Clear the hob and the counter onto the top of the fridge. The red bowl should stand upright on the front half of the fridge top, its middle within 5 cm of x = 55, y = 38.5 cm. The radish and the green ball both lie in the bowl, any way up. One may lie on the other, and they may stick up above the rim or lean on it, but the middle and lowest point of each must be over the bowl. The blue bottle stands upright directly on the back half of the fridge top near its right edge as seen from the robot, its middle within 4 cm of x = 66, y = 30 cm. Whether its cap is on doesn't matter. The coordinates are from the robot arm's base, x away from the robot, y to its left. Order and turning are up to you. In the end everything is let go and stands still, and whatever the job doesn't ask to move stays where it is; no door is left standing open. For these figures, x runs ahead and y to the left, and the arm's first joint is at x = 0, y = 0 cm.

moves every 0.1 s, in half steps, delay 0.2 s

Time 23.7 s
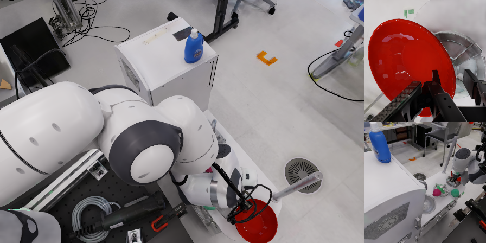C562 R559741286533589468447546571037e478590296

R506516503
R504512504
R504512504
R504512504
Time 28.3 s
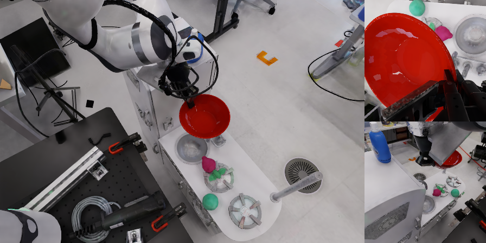C562 R506661358531590469442544569006e437523307

R460426564501508494494
R468434559501508494494
R470440561501508494494
R470442563501508494494
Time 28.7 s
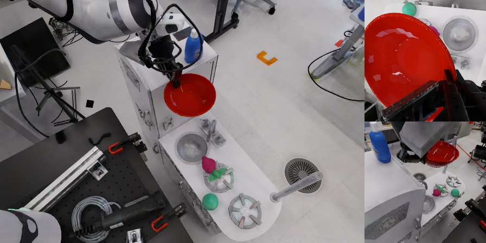C562 R496652370531590469442543569006e431520306

R470446565501508494494
R471450569501508494494
R473456573501508494494
R475464577501508494494
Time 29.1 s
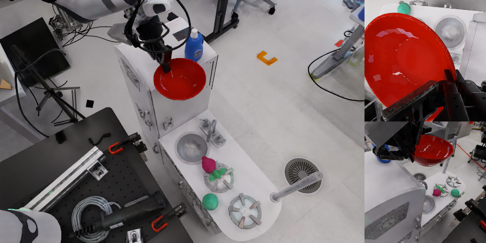C562 R489645378530590469442543569006e429520307

R476472581501508494494
R478480585501508494494
R480484586501508492494
R481492590501508492494
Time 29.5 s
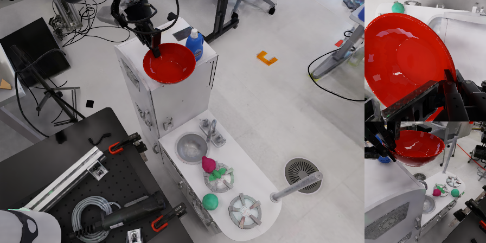C562 R482640389530590469441543568006e426522310

R481498592501510492494
R483504592501510492494
R487514594501510492495
R491522595501508492495
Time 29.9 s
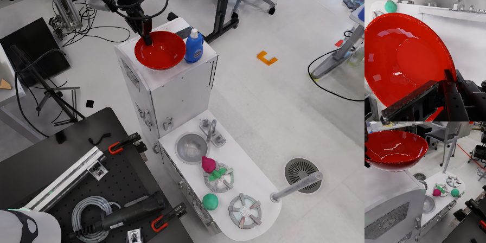C562 R474639401530590469441543568006e425528316

R493528595501508492494
R500540582503508492494
R507544568503510492494
R513544553503510492494
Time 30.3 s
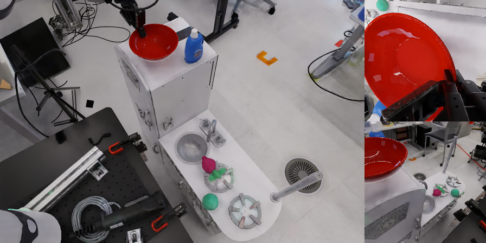C562 R469643413530590469440543568006e424539324

R518536542503510492494
R519528534503510492494
R521514526503510492494
R520508518503508492494
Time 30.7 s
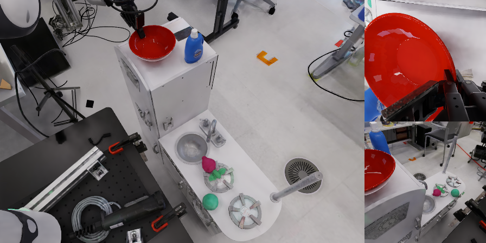C562 R467650420530590469441543568006e423549329

R519506512503508492494
R519508508503508492494
R521510506503508492494
R520510504503508492494
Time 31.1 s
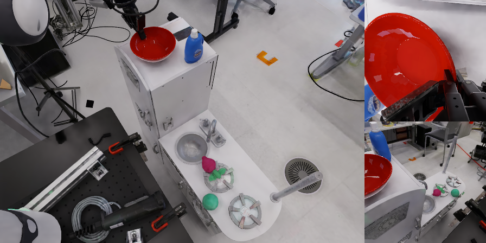C562 R467654422530590469441543568006e424555331

R521510506503508492494
R521504506503508492494
R521502506503508492494
R521502506503508492494
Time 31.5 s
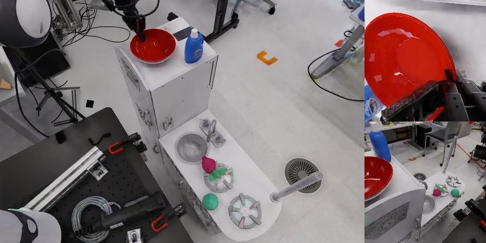C562 R467655422530590468441544568006e424556332

R521502506503508492494
R521502506503508492494
R520502504503508492494
R520500504503506494494
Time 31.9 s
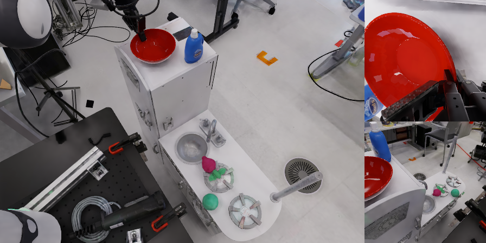C562 R467655422530590468441544568006e424556332

R518500502503504494494
R516500500
R512500501
R508500501
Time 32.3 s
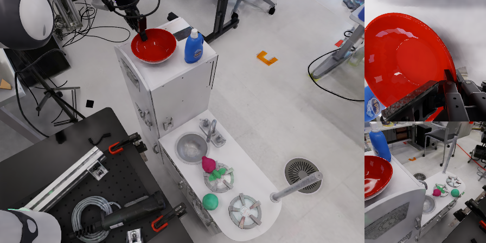C562 R468656422531590468444544570006e424557332

R504500504
hold
hold
hold
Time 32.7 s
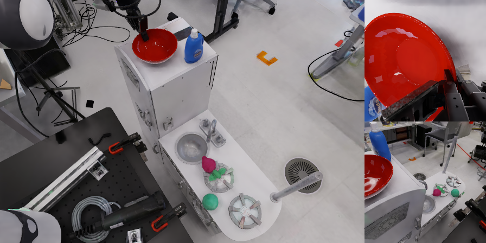C562 R469656423531590468445544571006e424557332

hold
hold
R498502496
R498502496
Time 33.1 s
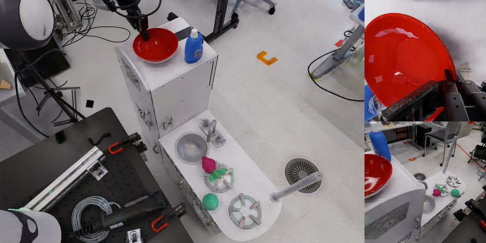C562 R470655423532589469445544571006e424557332

R498502496
R498500496
R498500496498500500530
R498500496498500500530
R498500496498500500529
R498496498500500500519
R500492500500500500510
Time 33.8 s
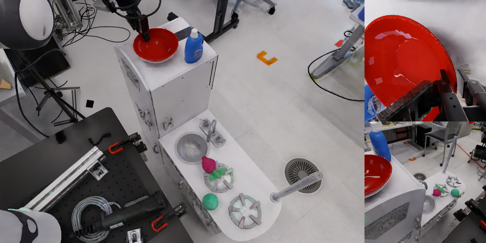C562 R469656423532589469445545570026e424557332

R500492500
R500492500
R500492500
R500492500
